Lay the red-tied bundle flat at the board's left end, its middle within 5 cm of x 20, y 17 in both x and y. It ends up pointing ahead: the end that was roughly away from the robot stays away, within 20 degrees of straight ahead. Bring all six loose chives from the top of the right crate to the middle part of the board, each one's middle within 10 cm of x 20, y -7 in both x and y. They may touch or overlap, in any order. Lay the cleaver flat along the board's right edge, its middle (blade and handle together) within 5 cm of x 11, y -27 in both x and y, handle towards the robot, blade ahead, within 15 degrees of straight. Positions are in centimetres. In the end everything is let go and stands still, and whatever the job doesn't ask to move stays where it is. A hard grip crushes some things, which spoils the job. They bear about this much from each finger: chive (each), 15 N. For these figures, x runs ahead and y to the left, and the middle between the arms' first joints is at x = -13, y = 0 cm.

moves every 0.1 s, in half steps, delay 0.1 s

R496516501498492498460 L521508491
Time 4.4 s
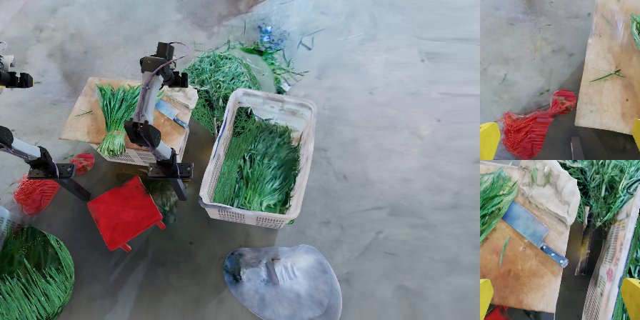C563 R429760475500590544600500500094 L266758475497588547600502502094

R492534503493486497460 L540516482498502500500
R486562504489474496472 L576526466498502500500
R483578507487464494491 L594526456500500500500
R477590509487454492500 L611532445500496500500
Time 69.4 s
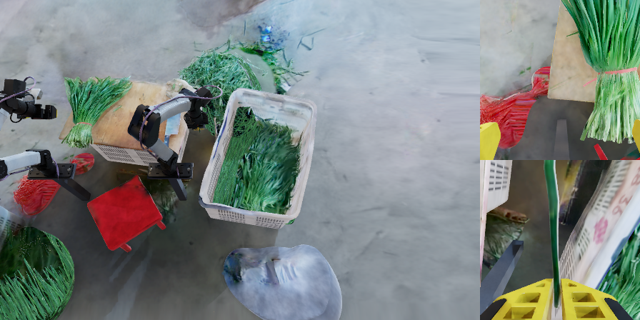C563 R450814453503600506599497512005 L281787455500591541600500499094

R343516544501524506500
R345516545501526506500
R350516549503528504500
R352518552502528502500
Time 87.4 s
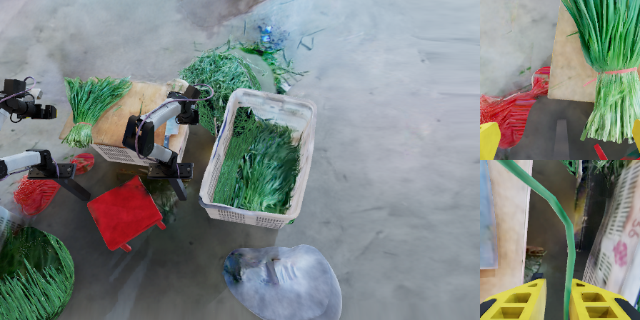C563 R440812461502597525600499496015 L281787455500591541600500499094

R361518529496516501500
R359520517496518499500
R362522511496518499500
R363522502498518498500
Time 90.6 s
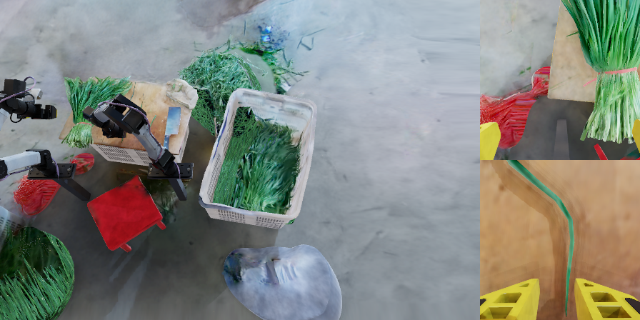C563 R353830453501597522600499499022 L281787455500591541600500499094

R536422497
R558394497499502504500
R602408493497504505500
R642444487490506501500
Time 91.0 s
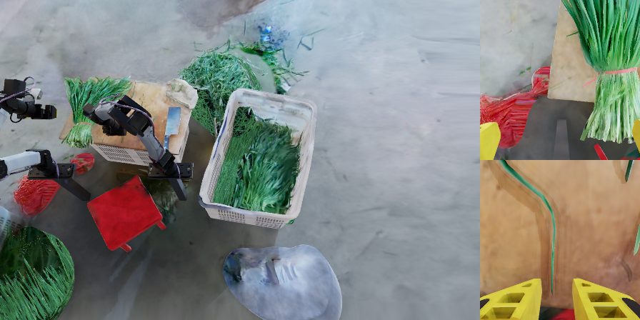C563 R359818453499597524600502497022 L281787455500591541600500499094

R670484473483504496500
R671500464479500495500
R659496466482496501500
R651494469484494504500
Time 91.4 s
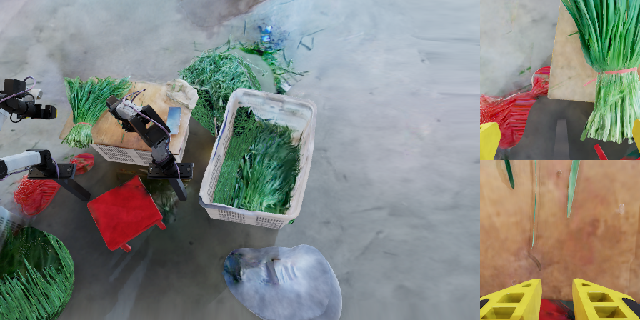C563 R388817451503598519599499488022 L281787455500591541600500499094

R649494468484492504500
R647496466482488505500
R642498463482484505500
R640500463483482507500
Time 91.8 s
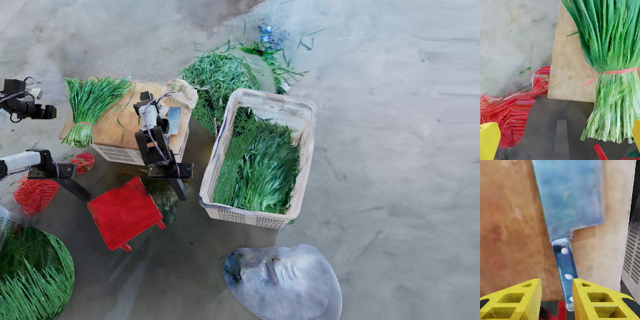C563 R412816449504599514598499478022 L281787455500591541600500499094

R636500465485478508500
R633498470487474510500
R632496478491472509500
R636492488497474509500
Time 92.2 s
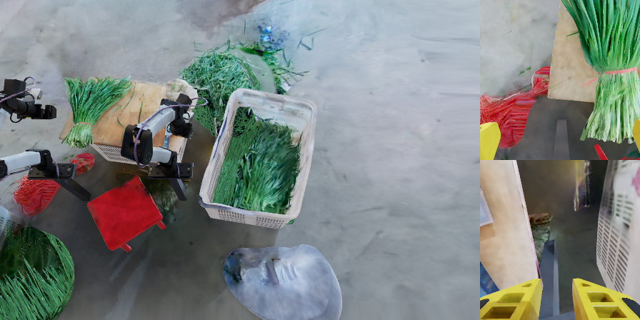C563 R439818442504600503596497472022 L281787455500591541600500499094

R642494489503478506500
R648494488509482503500
R651502479508486501500
R651508471508488499500
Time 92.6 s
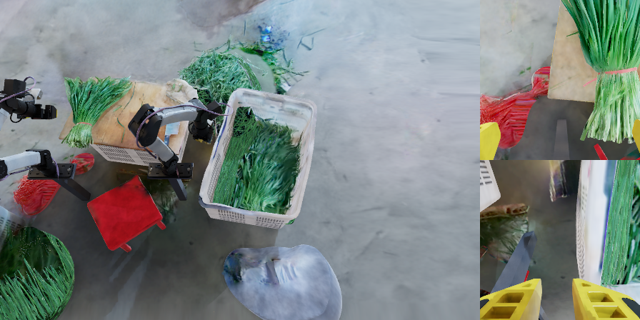C563 R465820435499600496596500471022 L281787455500591541600500499094

R648516462508492497500
R646520452508494497500
R643524442507498495500
R642528434507500495500
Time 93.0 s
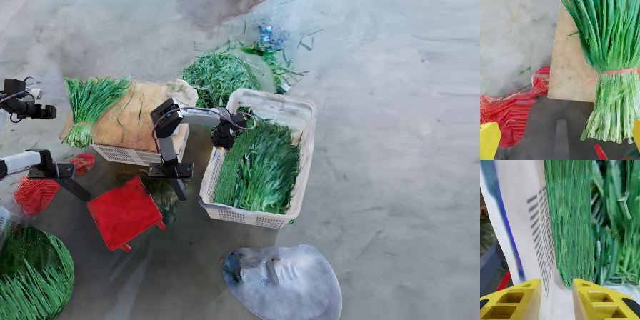C563 R485824428497600497595502468022 L281787455500591541600500499094

R637534429507502495500
R635538427507504495500
R625548431506504497500
R617554434506502497500
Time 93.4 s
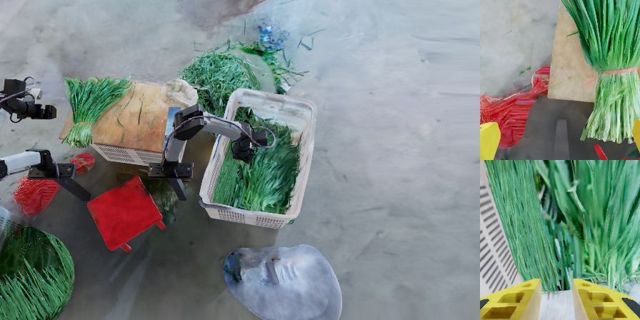C563 R507832414498600497592501462022 L281787455500591541600500499094

R599572445506500497500
R582588453506498497500
R554602470506496499500
R540608482506494497500
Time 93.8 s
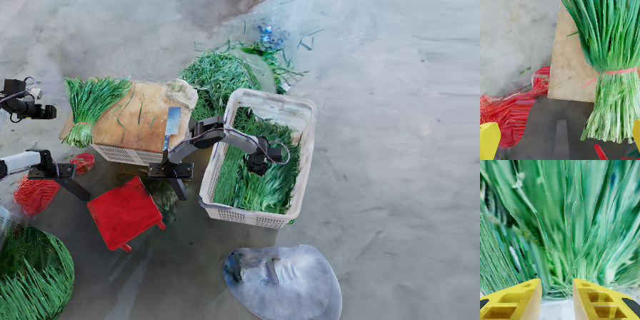C563 R522848404497600497591501459022 L281787455500591541600500499094

R527590494507494495500
R524570498507496493500
R522536499507498493500
R518516499507498495500
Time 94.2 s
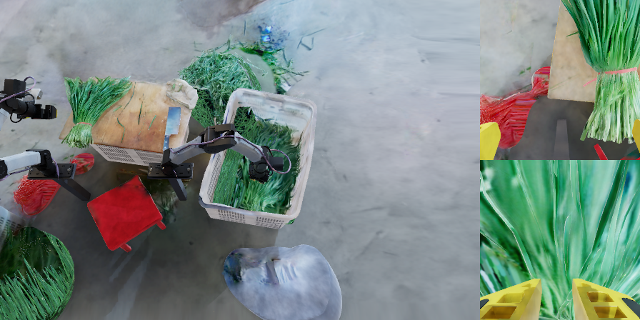C563 R524861403497600497592501460022 L281787455500591541600500499094

R512504500508498497500
R508502499506498499500
R506502499506498499500
R504502499506498499500
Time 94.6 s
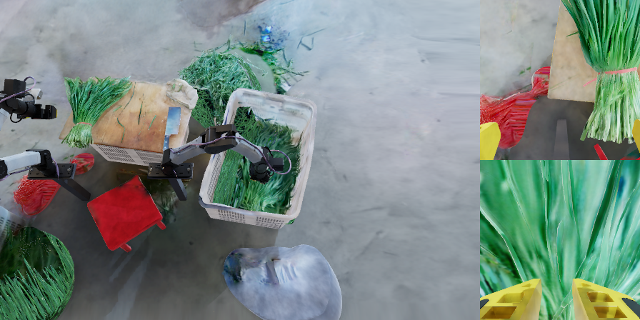C563 R525862403499600497592499461022 L281787455500591541600500499094

R504502501506500499500
R503500504506500501500
R503500506
R501500506
